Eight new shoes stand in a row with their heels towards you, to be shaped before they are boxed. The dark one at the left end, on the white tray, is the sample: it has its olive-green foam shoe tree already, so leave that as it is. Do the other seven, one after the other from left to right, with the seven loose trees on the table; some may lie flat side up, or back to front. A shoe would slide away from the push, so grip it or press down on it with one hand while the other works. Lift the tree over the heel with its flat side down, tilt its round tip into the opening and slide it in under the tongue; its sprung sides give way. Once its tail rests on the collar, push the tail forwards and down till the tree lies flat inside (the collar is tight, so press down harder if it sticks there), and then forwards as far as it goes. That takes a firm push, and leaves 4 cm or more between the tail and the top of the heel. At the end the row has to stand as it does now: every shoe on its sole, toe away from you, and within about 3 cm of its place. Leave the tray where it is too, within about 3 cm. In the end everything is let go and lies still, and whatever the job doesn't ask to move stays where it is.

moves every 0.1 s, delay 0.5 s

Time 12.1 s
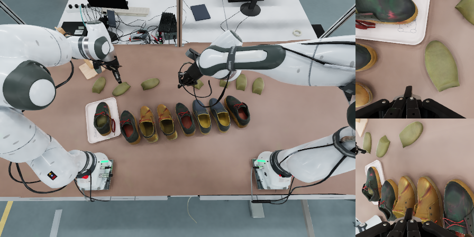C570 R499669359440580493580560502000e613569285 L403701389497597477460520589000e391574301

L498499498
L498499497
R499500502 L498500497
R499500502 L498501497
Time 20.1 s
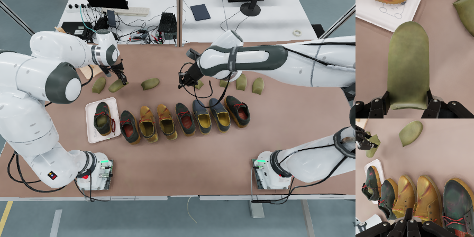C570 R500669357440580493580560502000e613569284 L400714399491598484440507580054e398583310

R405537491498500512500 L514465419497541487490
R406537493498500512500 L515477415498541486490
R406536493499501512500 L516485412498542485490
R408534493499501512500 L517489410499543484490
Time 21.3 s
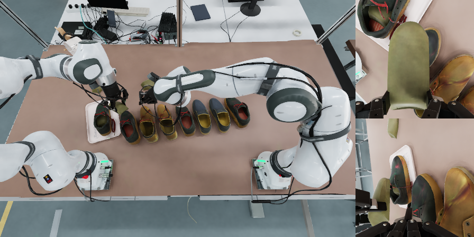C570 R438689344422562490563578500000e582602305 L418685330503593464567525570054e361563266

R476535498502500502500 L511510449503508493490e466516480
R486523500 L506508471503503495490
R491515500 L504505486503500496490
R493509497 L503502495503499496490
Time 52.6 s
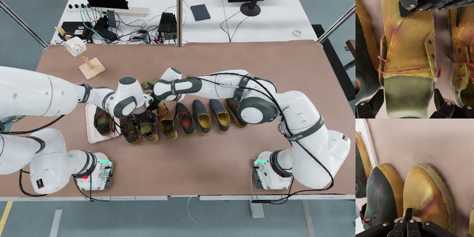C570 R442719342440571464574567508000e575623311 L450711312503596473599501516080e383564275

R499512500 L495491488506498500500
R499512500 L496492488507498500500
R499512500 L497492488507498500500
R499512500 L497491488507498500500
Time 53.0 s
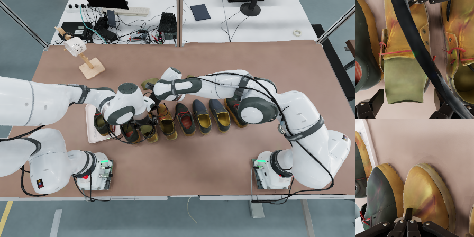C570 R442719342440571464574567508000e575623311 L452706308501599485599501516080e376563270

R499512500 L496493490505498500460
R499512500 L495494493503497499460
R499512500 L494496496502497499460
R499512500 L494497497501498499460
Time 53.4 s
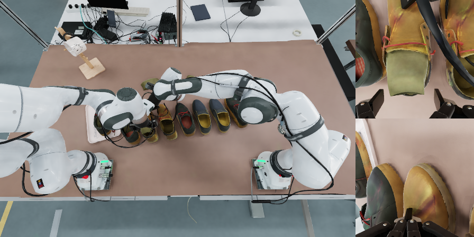C570 R442719342440571464574567508000e575623311 L452704306500600490599501516080e373562267

R499512500 L494497497501498499460
R499512500 L495497496501498499460
R499512500 L496496496501498499473
R499512500 L497497497500499499489
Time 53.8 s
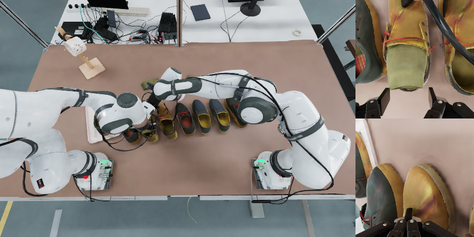C570 R442719342440571464574567508000e575623311 L452703304499600496599501516064e371562265

R499512500 L499497498
R499512500
R499512500
R499512500
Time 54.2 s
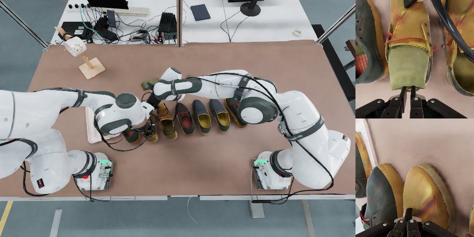C570 R442719342440571464574567508000e575623311 L451703304499600496599501517006e370562265

R499512500
R499512500
R499512500
R499512500
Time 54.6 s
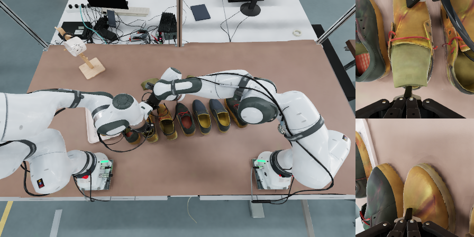C570 R442719342440571464574567508000e575623311 L451702303501600497598500518000e367562263

R499512500
R499512500
R499512500
R499512500
R499512500
R499512500
R499512500
R499512500
R499512500
R499512500
R499512500
R499512500
R499512500
R499512500
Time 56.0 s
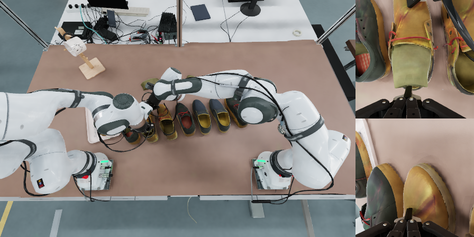C570 R442719342440571464574567508000e575623311 L450702303500600497598500518000e368562264

R499512500 L499504500501500500500
R499512500 L499509502
R499512500 L499515504502500500500
R499512500 L499520507504500500500
R499512500 L499523510505500500500
R499512500 L497525512505500500500
R499512500 L496526514506500500500
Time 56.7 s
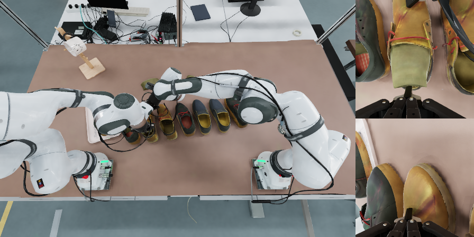C570 R442719342440571464574567508000e575623311 L451702303500600496598501518000e369562264

R499512500 L494526516507499501500
R499512500 L494525515507499501500
R499512500 L495524513506499501500
R499512500 L497523509505500500500
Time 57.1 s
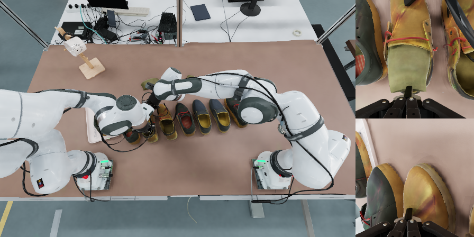C570 R442719342440571464574567508000e575623311 L451706304500600497598501517000e373562266

R499512500 L498523506505500500500
R499512500 L500523503506500500500
R499512500 L501523500506500500500
R499512500 L501519501505500500500
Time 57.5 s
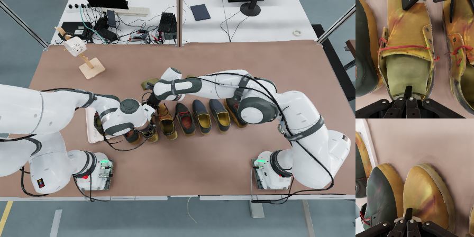C570 R442719342440571464574567508000e575623311 L451713307499600501598501518000e380563270

R499512500 L499516503504500500500
R499512500 L496510510503500500500
R499512500 L494506516
R499512500 L492503520503500500500
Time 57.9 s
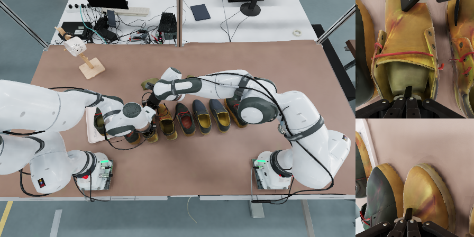C570 R442719342440571464574567508000e575623311 L451719309498600505598501518000e386564273

R499512500 L492501521503501499500
R499512500 L493501518503501499500
R499512500 L494500515
R499512500 L495500514
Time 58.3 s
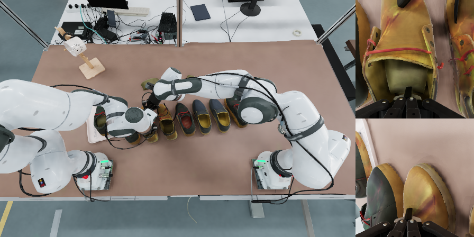C570 R442719342440571464574567508000e575623311 L451722309497600508598501518000e390565275

R499512500 L495499514
R499512500 L495500512
R499512500 L494499512
R499512500 L493499512
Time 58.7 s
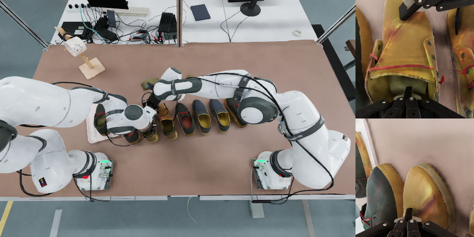C570 R442719342440571464574567508000e575623311 L450722313497599510598501519000e390565276

R499512500 L493500510
R499512500 L494500509
R499512500 L494500507
R499512500 L494500506
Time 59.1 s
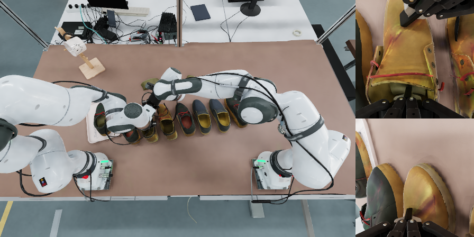C570 R442719342440571464574567508000e575623311 L450722315497599510598501520000e390565276

R499512500 L494500506
R499512500 L494500506
R499512500 L494501505
R499512500 L495501503
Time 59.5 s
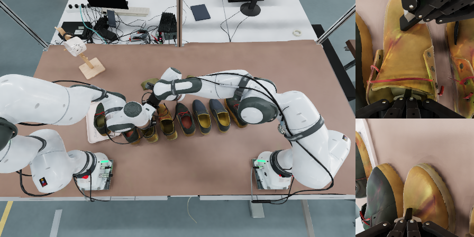C570 R442719342440571464574567508000e575623311 L450722316498599510598500520000e390565277

R499512500 L496501500
R499512499 L497501499
R499512499 L497501499
R499512499 L497501499
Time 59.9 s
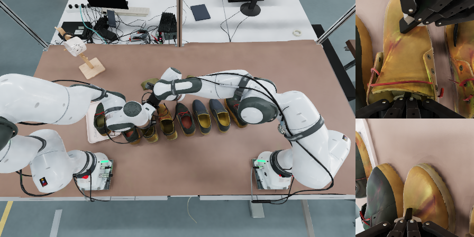C570 R442719342440571464574567508000e575623311 L449721317498599511598500519000e389565277

R499512499 L497501499
R499512499 L497501499
R499512499 L497501499
R499512499 L497501499
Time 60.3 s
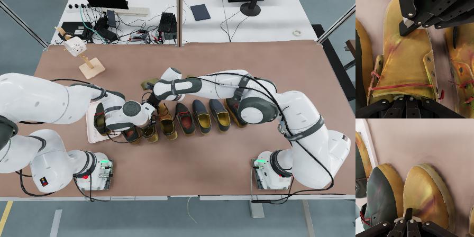C570 R442719343440571464574567508000e575623311 L449721318498599512599500517000e389565277

R499512499 L497501499
R499512499 L497501499
R499510499 L498500496
R499507499 L499499494
R501499500 L500494489
R503490501 L502488485
R513473503 L503468483496499500500
R523457505 L504448481493499499500
R537445505500499500500 L505431488491500498500
R549438504500498500500 L507420493491500496500
R564445502499495500500 L505428512493504495500
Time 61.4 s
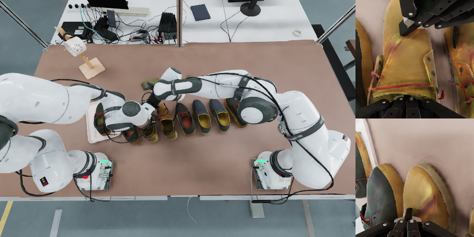C570 R442719343440571464574567508000e575622311 L449722318498599512599500517000e388565276

R576455499498492500500 L503440528495508495500
R581466499498491500500 L500466545497517495500
R580472499498492500500 L500488556499525496500
R564476497498494500500 L499505562500530497540
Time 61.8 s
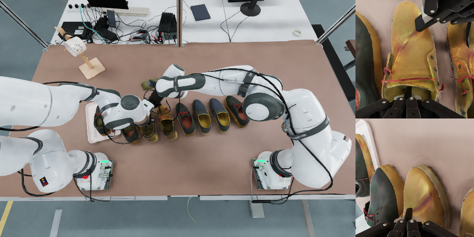C570 R447714345440572465574567508000e579616312 L447712318496600506598503518000e381563272

R549477495498495501500 L502515567502532498540
R527478492498497501500 L504522572503534498540
R511479492 L506525576503536498540
R501480493 L509522566503531498540
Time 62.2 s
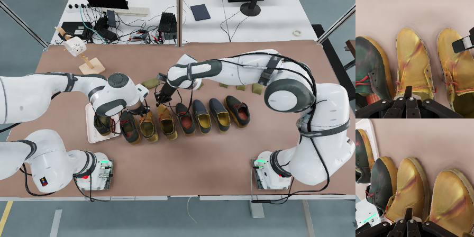C570 R467705348443572461574566514000e590602313 L444696330500600504600500506000e369562267

R498480494 L512518557503525499540
R498481496 L515514547502521498537
R498481497 L517510541502520497524
R499483498 L514512551503524497511
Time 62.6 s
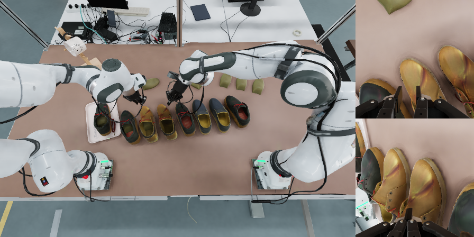C570 R483704349446573458574565518000e599594313 L439699351504600506596498472032e375563275

R500487499 L511514561503528496500
R502494500 L511521569504532496500
R502499500 L512528574504534496500
R502503501 L516538564503529496500
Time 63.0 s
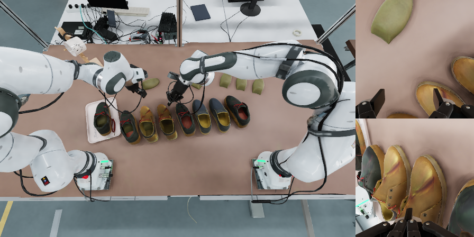C570 R483703348446572457574565518000e599593313 L436705367506600507586499449078e385566284

R501504501 L520546553502524496500
R500503502 L526544536501515497500
R498502502 L529537525501508497500
R498501501 L532521514500504496500
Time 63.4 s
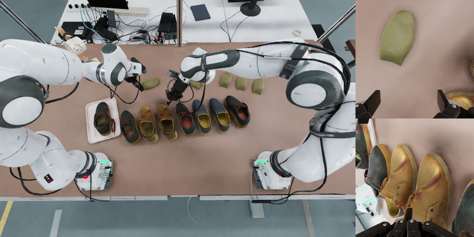C570 R482698347445571457572567517000e600591311 L432709386510599508565500424088e393572294

R497501501 L532508506500502495500
R497501501 L531499502500501495500
R497501501 L529495499500500495500
R497501501 L528495498500500495500
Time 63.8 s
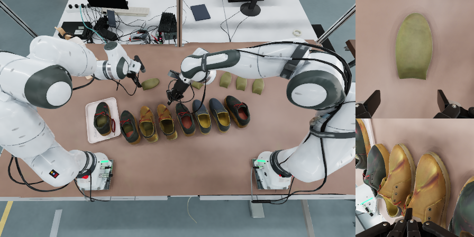C570 R483699347445571457573566517000e600591311 L428721402512599508546501411088e398582309

R497501501 L528496496500500495500
R497501501 L524497496500500496500
R497501501 L515498497
R497501501 L507499498
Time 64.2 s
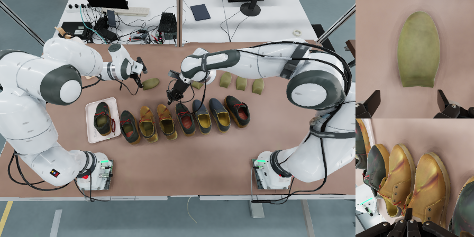C570 R483699347445571457573566517000e600591311 L429726405512599508544502410088e400586313

R497501501
R497500501
R497500501 L498500500
R497500501 L498500500
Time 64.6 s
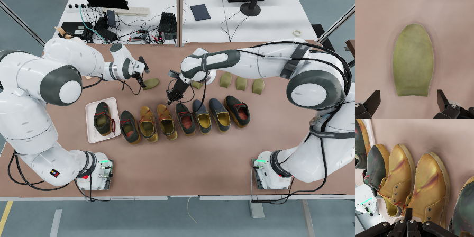C570 R483699347445571457573566517000e600591311 L435725405516598507544500410088e400586313

L498500500
hold
hold
hold
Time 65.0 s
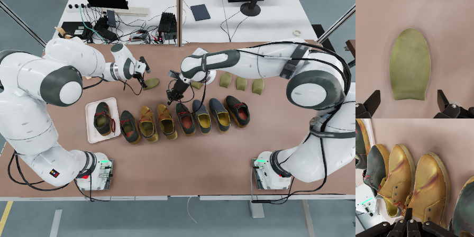C570 R483699347445571457573566517000e600591311 L437725404516598507544499410088e401586313

hold
hold
L500505500
L500510500
